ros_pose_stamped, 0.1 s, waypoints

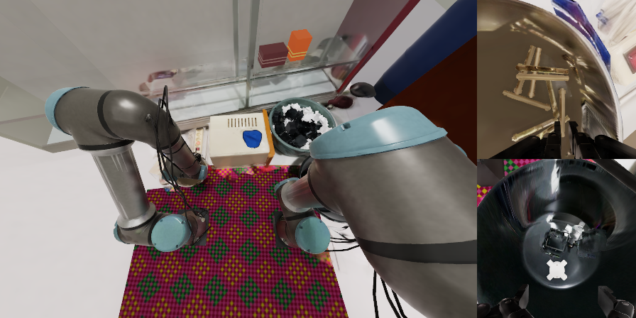R 227 -571 94, -1 0 -100, 100 -8 -1, 87. L 387 304 -161, 7 -19 -98, 85 -50 16, 14. Camera 67 9 747, 38 1 -93, 2 -100 -1
right_pose: {position: {x: 0.2272, y: -0.5710, z: 0.0940}, orientation: {x: -0.736, y: -0.677, z: 0.004, w: 0.001}}
right_gripper: {position: 0.0874}
left_pose: {position: {x: 0.3869, y: 0.3039, z: -0.1611}, orientation: {x: 0.867, y: 0.488, z: -0.016, w: 0.099}}
left_gripper: {position: 0.0140}

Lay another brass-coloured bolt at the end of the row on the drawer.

right_pose: {position: {x: 0.2275, y: -0.5716, z: 0.0936}, orientation: {x: -0.736, y: -0.677, z: 0.004, w: 0.001}}
right_gripper: {position: 0.0875}
left_pose: {position: {x: 0.3870, y: 0.3028, z: -0.1678}, orientation: {x: 0.868, y: 0.487, z: -0.010, w: 0.096}}
left_gripper: {position: 0.0143}
